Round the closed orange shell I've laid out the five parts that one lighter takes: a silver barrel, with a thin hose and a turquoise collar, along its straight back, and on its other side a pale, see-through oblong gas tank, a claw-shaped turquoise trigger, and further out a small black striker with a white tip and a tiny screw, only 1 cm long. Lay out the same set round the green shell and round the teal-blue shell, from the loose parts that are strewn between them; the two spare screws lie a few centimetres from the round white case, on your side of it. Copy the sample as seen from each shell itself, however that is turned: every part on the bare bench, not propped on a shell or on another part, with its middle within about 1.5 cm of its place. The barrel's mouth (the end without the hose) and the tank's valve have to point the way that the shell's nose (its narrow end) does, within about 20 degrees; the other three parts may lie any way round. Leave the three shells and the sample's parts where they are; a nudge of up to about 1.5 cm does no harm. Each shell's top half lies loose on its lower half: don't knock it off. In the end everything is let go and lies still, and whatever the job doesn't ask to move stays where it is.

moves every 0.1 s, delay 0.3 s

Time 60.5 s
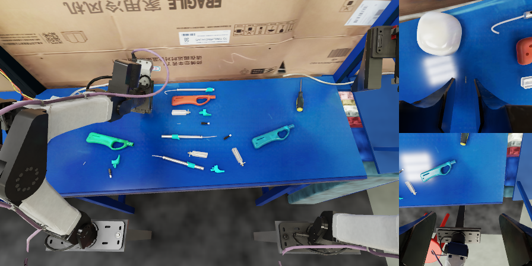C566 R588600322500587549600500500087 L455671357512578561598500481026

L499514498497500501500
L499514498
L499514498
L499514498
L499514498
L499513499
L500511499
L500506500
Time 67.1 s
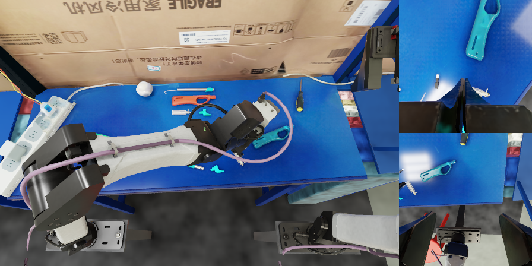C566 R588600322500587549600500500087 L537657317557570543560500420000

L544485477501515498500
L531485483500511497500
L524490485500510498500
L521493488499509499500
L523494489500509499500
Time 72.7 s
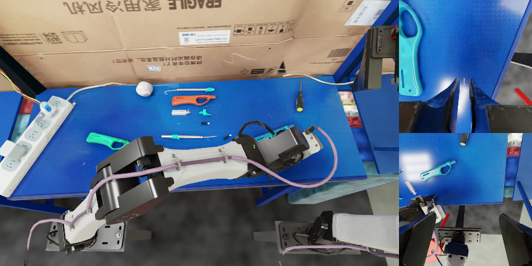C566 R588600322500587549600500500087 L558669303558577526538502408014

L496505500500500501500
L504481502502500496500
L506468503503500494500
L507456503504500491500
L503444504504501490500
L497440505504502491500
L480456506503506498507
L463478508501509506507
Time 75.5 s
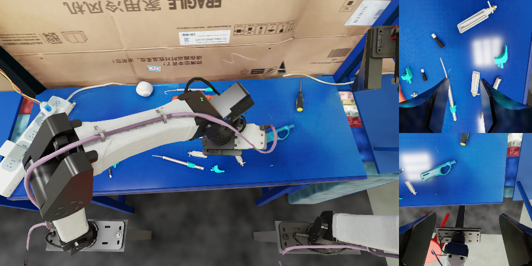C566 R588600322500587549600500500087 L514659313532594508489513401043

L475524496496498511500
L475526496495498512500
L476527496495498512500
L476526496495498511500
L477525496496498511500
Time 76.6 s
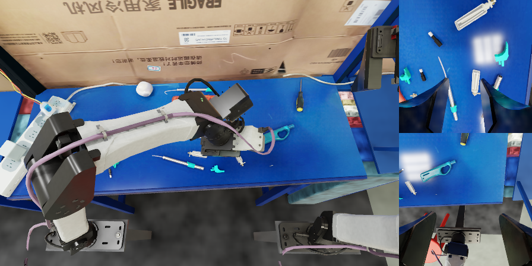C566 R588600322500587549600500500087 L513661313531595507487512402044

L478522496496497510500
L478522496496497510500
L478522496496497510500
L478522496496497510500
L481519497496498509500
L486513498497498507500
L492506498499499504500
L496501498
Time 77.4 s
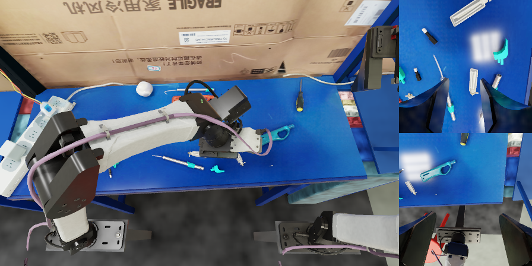C566 R588600322500587549600500500087 L510665312526597506488509401044

L497501498
L497500498
L498500498
L498500498
L498500498
L498500498
L498500498
L498500498
L498500498
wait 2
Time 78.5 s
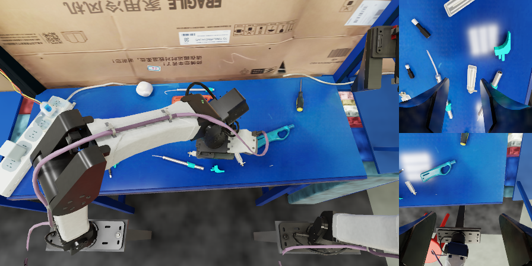C566 R588600322500587549600500500087 L508666312523597505488508401044

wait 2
L497502500500500501500
L493505500500499502500
L491508500499499503500
L490510501498498503500
L491511502498498503500
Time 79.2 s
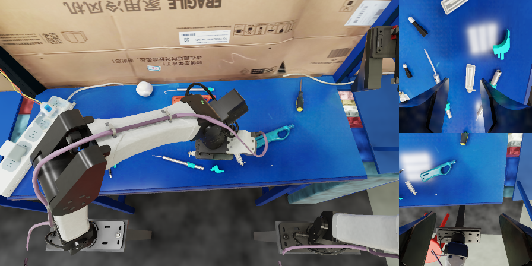C566 R588600322500587549600500500087 L507667311521598504488507401044

L490515501497498504500
L492518499497499504500
L493520498496499505500
L495518498497500504500
L496516499497500503500
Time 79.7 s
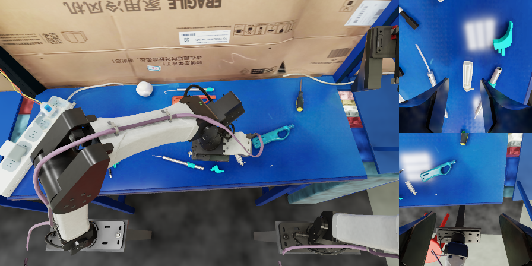C566 R588600322500587549600500500087 L504671311517599502489504401044

L497512500498500503500
L497511501
L498508501
L498507501
L499507501499499501460
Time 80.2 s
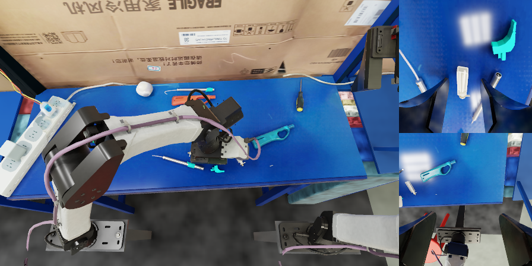C566 R588600322500587549600500500087 L502676310513599499489501401044

L499507501499499501460
L499507502499500501476
L499507502500500501489
L499507502500500501489
L500507502500500501489
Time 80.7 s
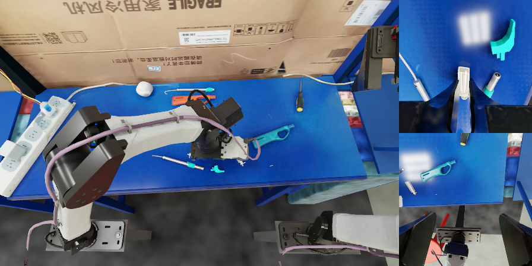C566 R588600322500587549600500500087 L502676310512599499490500401013

L505488506503500496490
L510469510507500491490
L511461511508500489490
L513453512510500487490
L509449512510497486490
L505450511510495486490
L495461510507487488490
L487471509504480490490
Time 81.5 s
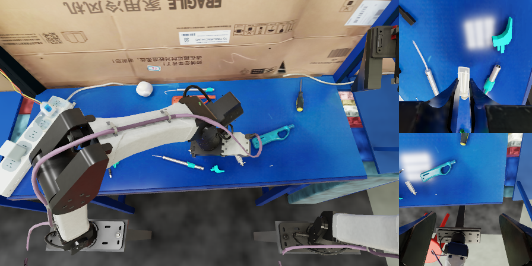C566 R588600322500587549600500500087 L504666311520598505490507401013

L481483509502475492490
L480490510501472493490
L481493510501471493490
L483492511501471492490
L484490512502471491490
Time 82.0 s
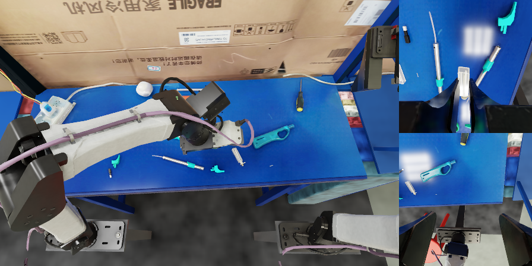C566 R588600322500587549600500500087 L495660312522597510511508401013

L484488513503471491490
L484487513504471491490
L484486513505471491490
L483487513505471491490
L483487513505471491490
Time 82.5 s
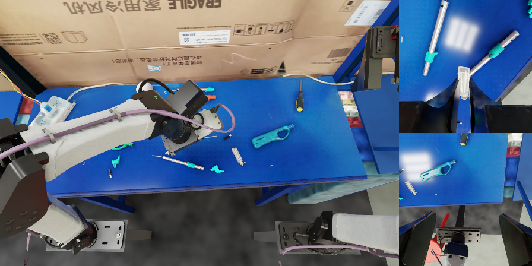C566 R588600322500587549600500500087 L483662313518597513545503411013

L482487514505470491490
L482487514505470491490
L482487514506471491490
L482488514506471491490
L481488514506471491490
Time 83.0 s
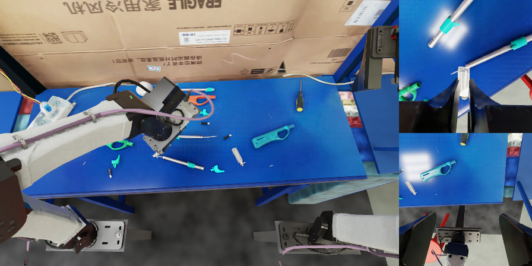C566 R588600322500587549600500500087 L472662315515597518574501432013

L481488515506471491490
L480489515507471492490
L480489515507472492490
L479489515507472493490
L479489516507472493490
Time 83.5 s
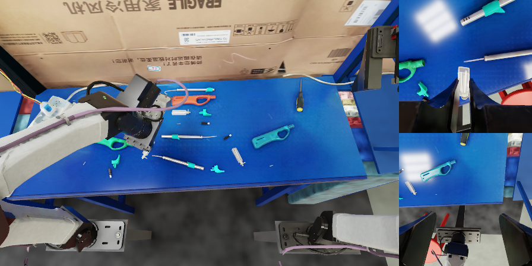C566 R588600322500587549600500500087 L459661316511597522594497466013

L478489515508471493490
L478490514508471493490
L477489514508472494490
L477489516508472494490
L476490516508472494490
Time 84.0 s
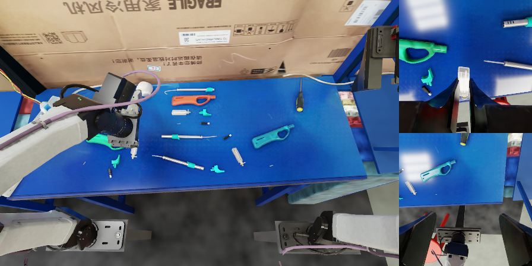C566 R588600322500587549600500500087 L448661316507597525600494498013

L475491514508472495490
L474490513508472495490
L474490514509472496490
L473490514509472496490
L473491513508472496490
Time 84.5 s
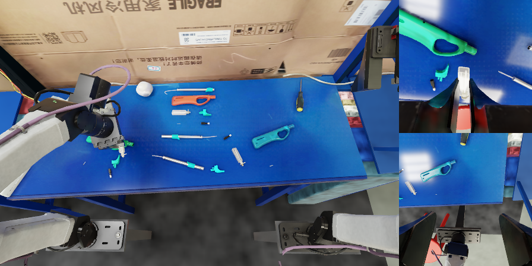C566 R588600322500587549600500500087 L435661318500596527593489536013

L472490513508472497490
L472490513509472497490
L472491512509472498490
L471491511508472498490
L470491512508472498490
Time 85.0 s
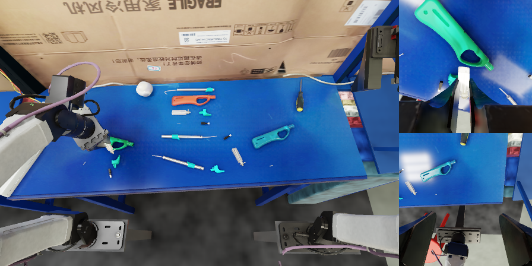C566 R588600322500587549600500500087 L425661318494596528576486563013

L469490512508471498490
L469491511508471499490
L471492511507473499490
L479493511507480500490
L482497510504483500490
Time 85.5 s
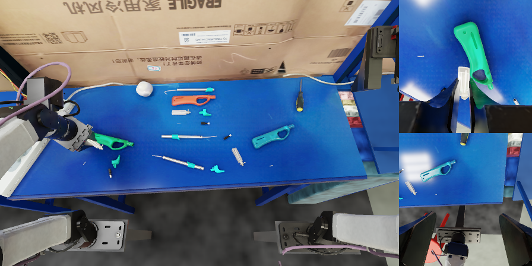C566 R588600322500587549600500500087 L412660318487596526546483587013

L485501509502486500490
L484503508501487500490
L487500509502490501490
L490499510502493501490
L493500510502496501490
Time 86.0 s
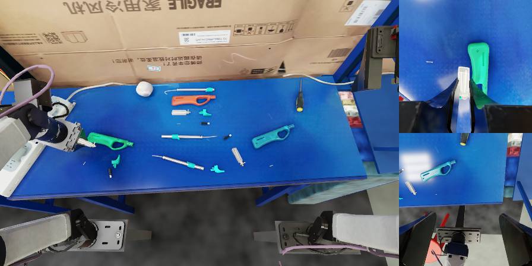C566 R588600322500587549600500500087 L407663317484596522529484594013

L493501509501497501490
L494501509501497501490
L494501509501497501490
L494499510502498502490
L494496511503498502490
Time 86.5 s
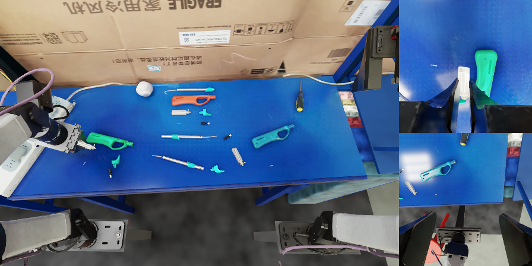C566 R588600322500587549600500500087 L407666316484597517525488596013

L494494512504498502490
L494494512504498502490
L494494512505498502490
L493493513505498503490
L493493513505498503490
L494493512505498502490
L494493512505498502490
L494493512505499502490
L494493512505499502490
L494493512505499502490
L494493512505499502490
L494493512505499502490
L494493512504499502490
L495494511504499502490
L496495509503499502490
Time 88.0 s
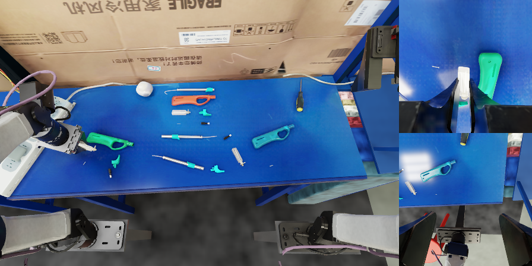C566 R588600322500587549600500500087 L406667316484598515524489596013

L498498506
L498498505
L498498505
L498498505
L497496508
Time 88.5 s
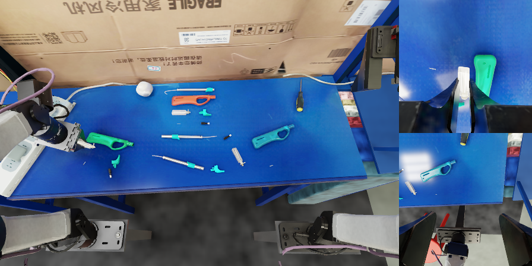C566 R588600322500587549600500500087 L406666317483597516524488596013

L496495511502499500490
L496501510499499499490
L497508505496499498490
L500517499493499497490
L502521495491500497490
L503520495492500497490
L503517495493500497490
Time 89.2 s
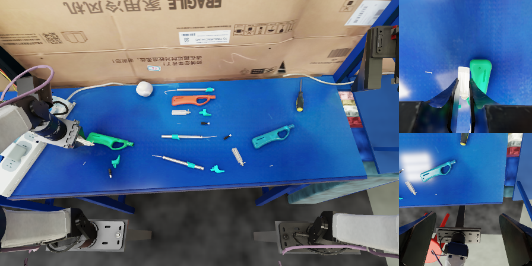C566 R588600322500587549600500500087 L404668319484598512523491597013

L502511498495500498490
L502507500497500498490
L501503501499500499514
L501500502500500499512
L501500502501500499510
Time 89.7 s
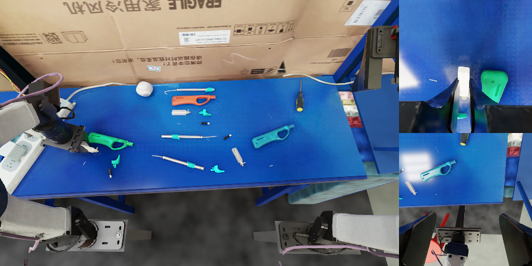C566 R588600322500587549600500500087 L405675316487599503523500597013

L501500502
L501500502
L501500502
L503491501504500500500
L504482501508500501500
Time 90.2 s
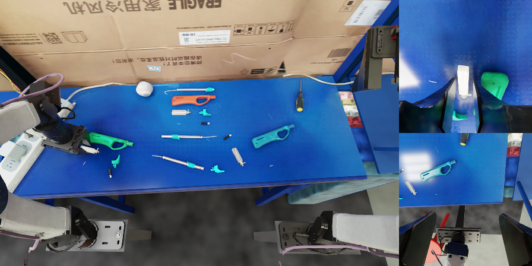C566 R588600322500587549600500500087 L405675317487599503522500597024

L503473504512500502500
L502469506514500502500
L505470505513500502500
L509472503512501501500
L524478499510501498505
L538483496508502496505
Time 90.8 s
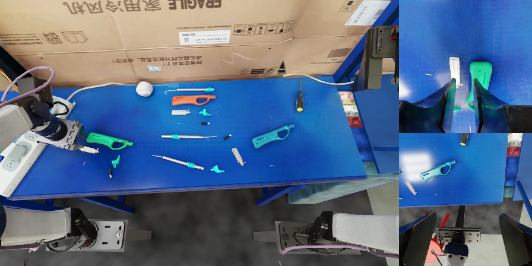C566 R588600322500587549600500500087 L404664321482596520522484596024

L546490493504503494500
L548498489500502492505
L547502487498500491505
L548505485496500490500
L549505484496500489506
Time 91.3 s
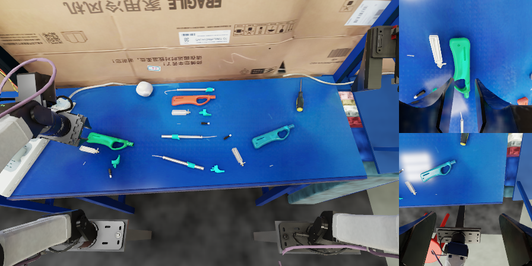C566 R588600322500587549600500500087 L415657323485594531526473593030

L550504484495500489506
L549505484495500490500
L549505484494500490500
L548505485493499490500
L547506485492499490500
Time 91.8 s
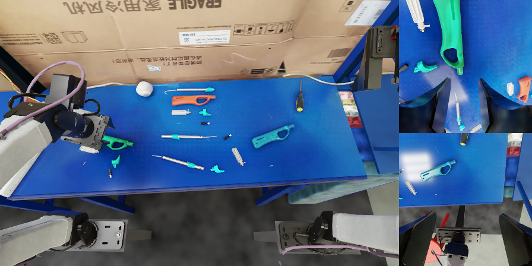C566 R588600322500587549600500500087 L433657321494595530528472592039

L548504487493499491500
L549500489494499491500
L548498491494499491500
L548499490493499491500
L547501490493499492500
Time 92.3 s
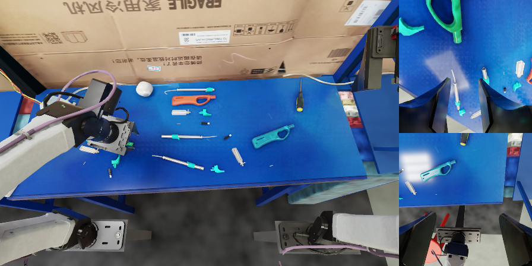C566 R588600322500587549600500500087 L451660317503597525528475593039

L546501489493500493500
L532500491494499494500
L527503492494499495500
L523506491493499497500
L525508490493501497500
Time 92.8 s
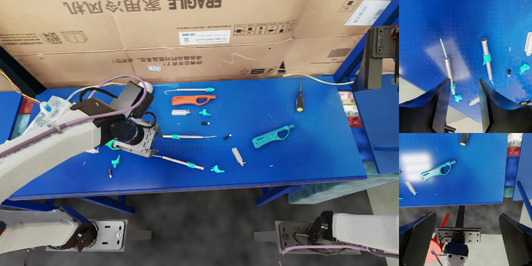C566 R588600322500587549600500500087 L467661315510597520528478593039

L524507491493501497500
L519504493495500497500
L514504494495500498500
L510505493495500499500
L508507493495500499500
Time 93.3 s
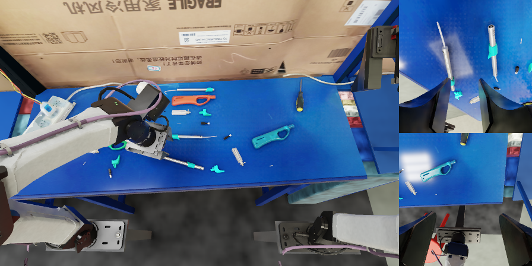C566 R588600322500587549600500500087 L473664313510598515527483595039

L507508492495501500500
L507509492495501500500
L507507492495501500500
L507504493496501499500
L507501494497501498500
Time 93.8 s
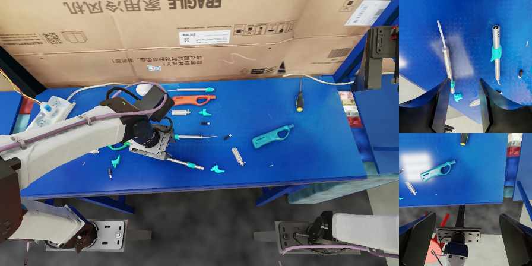C566 R588600322500587549600500500087 L473667313508599512527487595039

L507500494497501498500
L507500494497501498500
L507500495497501498500
L507500495497501498500
L507500495497501498500
L507500494497501498500
L507500494497501498500
L506500494
L505500495
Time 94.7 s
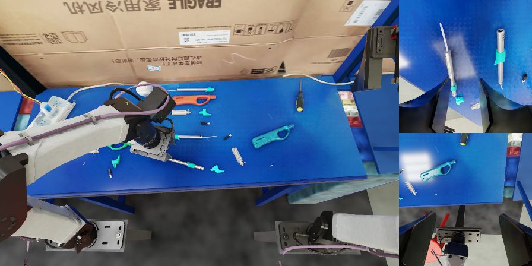C566 R588600322500587549600500500087 L474668312508599510527488596039

L504500495
L503500496
L502500496
L502500496
L502500497
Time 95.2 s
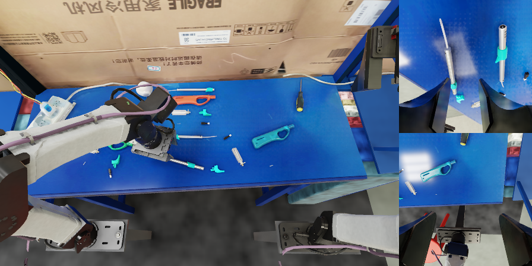C566 R588600322500587549600500500087 L475668312509599509527489596039

L502500497
L502500497
L501501496
L501501496
L501501496
L501501496
L501501496
L496509490497501502500
L491517483495501505500
L489522481493501506500
L487525479492501507500
L487523484493501506500
L489521486493501506500
L490519487494500505500
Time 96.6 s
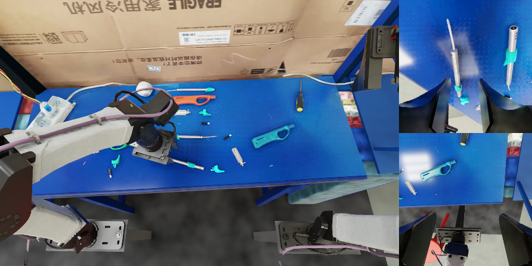C566 R588600322500587549600500500087 L474671309506600505529494596039

L490517488494500505500
L492513490496500504500
L492510491497500503500
L493508492497500503500
L493508492498501503500
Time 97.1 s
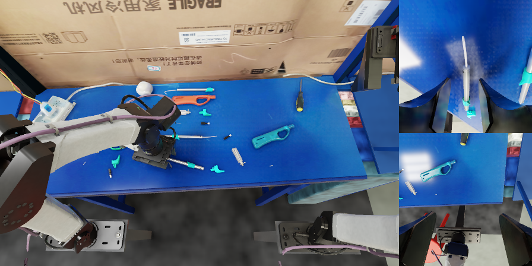C566 R588600322500587549600500500087 L473676307502600499529501596039

L493508492498501503462
L493508492498500502462
L493508492498500502481
L492508491497501503494
L492508491497501503494
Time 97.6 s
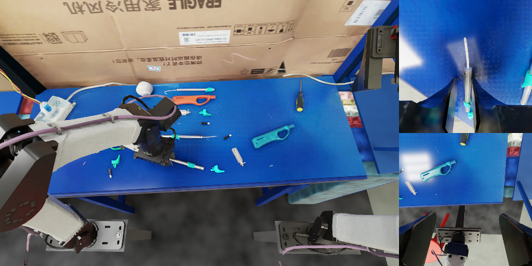C566 R588600322500587549600500500087 L473676307502600499529501596008

L492508491498501503494
L498492501503500499494
L505477510508500495494
L507468512511500492494
L508461514513500491494
L502458516514500490494
L496459517514499491494
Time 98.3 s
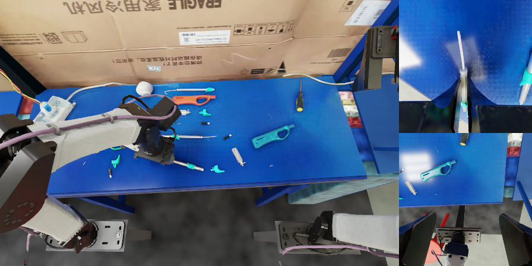C566 R588600322500587549600500500087 L474674307504600502529497596008

L482467520512499494494
L468476523510500498494
L461486521507500501494
L459493518505502503494
L458496515504503504494
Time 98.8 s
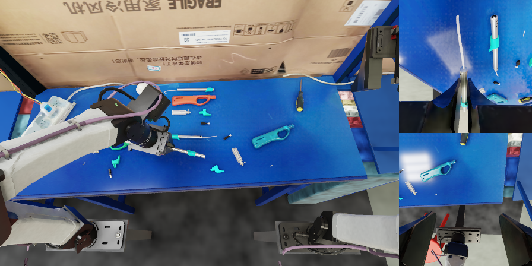C566 R588600322500587549600500500087 L470660316514597517524480595008

L457497514503503504494
L456498513502504504494
L457498513501504505494
L458498513501504505494
L459498514500504504494
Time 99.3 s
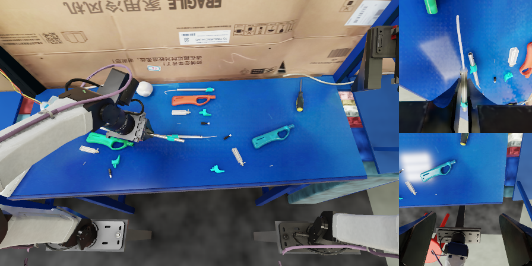C566 R588600322500587549600500500087 L455660324510597520521478595008

L458500515499504504494
L459501514498504504494
L459501513498504504494
L460500513498505504494
L461500512498504504494
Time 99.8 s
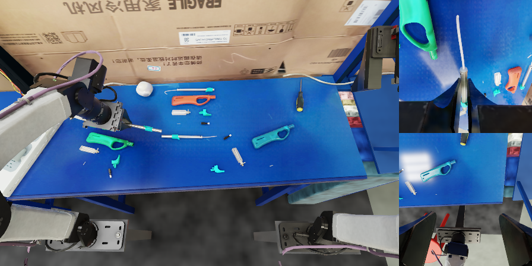C566 R588600322500587549600500500087 L438660332505598521520478596008

L474500506498505503494
L478503503497504502494
L480505501496504502494
L478507502496503501494
L478506502496502501494
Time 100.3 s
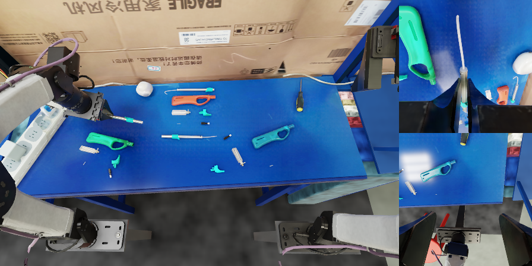C566 R588600322500587549600500500087 L425660338502598521521479596008

L484504500497502501494
L491505498496503500494
L495507495496503500494
L495509494495502500494
L496509493495502500494
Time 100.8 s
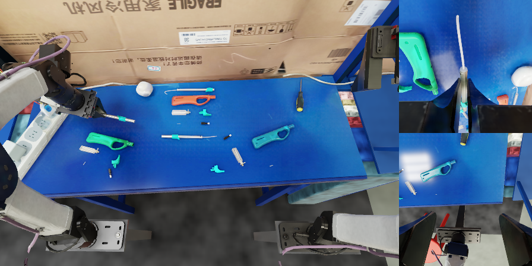C566 R588600322500587549600500500087 L419662340501598518522483596008

L495509494495501499494
L495508494495501499494
L495505495496501500494
L496502495
L497500495
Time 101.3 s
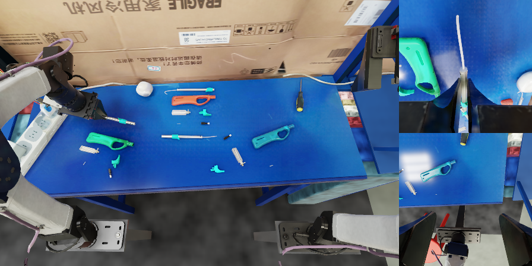C566 R588600322500587549600500500087 L418666340501599513522487597008

L497500495
L497501495
L497501495
L497501497
L498501498
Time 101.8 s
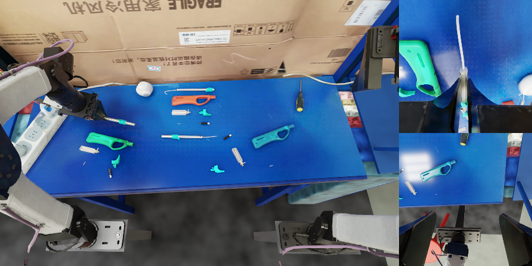C566 R588600322500587549600500500087 L418666339501599512523488597008

L498501498
L498501498
L498500498
L498500498
L498500498
L498500498
L498501498
L498501499
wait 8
L500512491496499499494
L501524483491499498494
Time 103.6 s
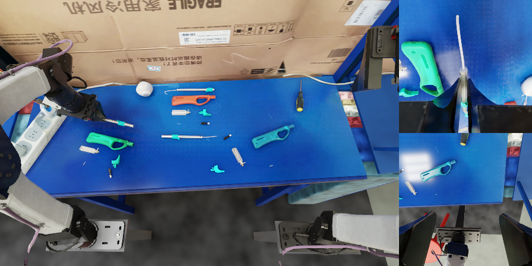C566 R588600322500587549600500500087 L417667339501599510524490597008

L501530481489499498494
L503532479488499498494
L503526482490499498494
L503520485492499498494
L503514488494499499494
L503510489496499499494
L503507491497500499514
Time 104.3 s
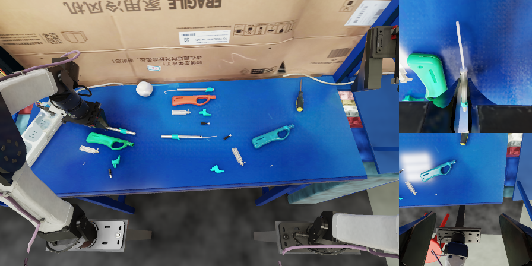C566 R588600322500587549600500500087 L417676335503600499523501597008

L502507491497500499512
L503507491497500499509
L503507492
L503507492
L503507492
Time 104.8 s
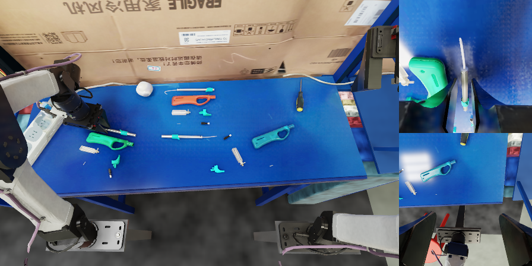C566 R588600322500587549600500500087 L417676334503600497523502597019

R493507499499499500491 L502494500503500500500
R486514497498497500491 L501482509508500501500
R483517497498497500494 L501475513511500501500
R477518497500496500491 L500469515513500502500
R474519498501496499491 L500465515514500502500
R473521498501497499494 L500467514513500502500
R472523500501497499490 L499465512513500502500
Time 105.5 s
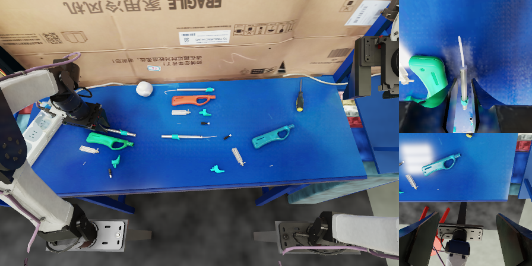C566 R581607320495590543600502506072 L417673335502600501523498597019

R472525501501498499491 L498462510513501502500
R472526501502497499495 L498459508514502503500
R471525502502497499491 L497455500511507504500
R471525503502497500491 L495454492507511506500
R471524504502498500494 L493454486504514507500
